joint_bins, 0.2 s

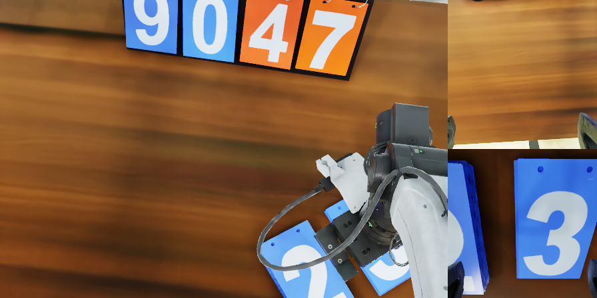R joints 3 106 73 -59 0 -38, 323 -217 60, -2 -1 -100, 66 -75 -1, 98. L joints 14 77 99 -83 6 11, 276 283 323, 49 2 -87, 2 -100 -1, 98. Camera 96 -60 861, 37 6 -93, 18 -98 1

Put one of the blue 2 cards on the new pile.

143 118 117 127 127 143 254 128 128 128 128 128 128 255
